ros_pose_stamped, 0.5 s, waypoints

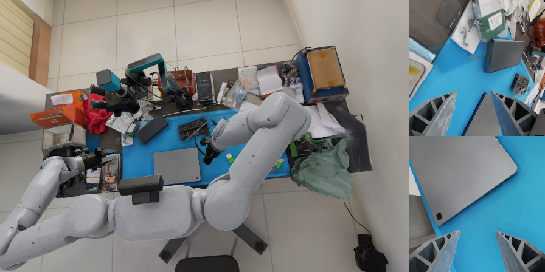R 195 -118 55, -21 43 -88, 77 -48 -42, 38. L 265 319 101, 30 -61 -74, 47 -58 67, 39. Camera 15 -232 1143, 26 10 -96, -11 -98 -14
right_pose: {position: {x: 0.1952, y: -0.1180, z: 0.0554}, orientation: {x: -0.860, y: -0.447, z: -0.006, w: 0.247}}
right_gripper: {position: 0.0384}
left_pose: {position: {x: 0.2645, y: 0.3194, z: 0.1009}, orientation: {x: 0.887, y: 0.286, z: 0.051, w: 0.359}}
left_gripper: {position: 0.0393}

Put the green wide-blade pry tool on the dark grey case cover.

right_pose: {position: {x: 0.1788, y: -0.1365, z: 0.0573}, orientation: {x: -0.710, y: -0.680, z: -0.042, w: 0.178}}
right_gripper: {position: 0.0385}
